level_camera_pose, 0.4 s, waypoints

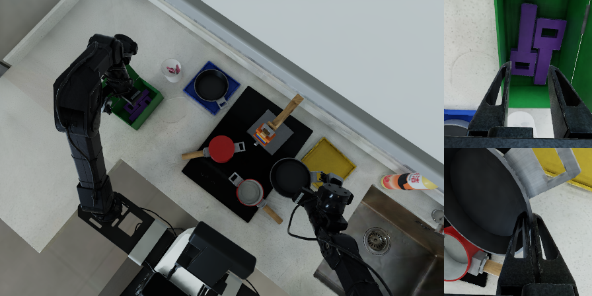R 264 754 -4, 11 87 47, 89 12 -43, 3. L -311 775 293, -12 98 -15, -79 0 61, 31. Camera 900, 0 99 17, 100 0 0
R566689249511587547589512457003 L422694323488598485421500561031

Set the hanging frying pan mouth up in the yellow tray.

R591701253491592538562535430000 L422694323488598486421500561030
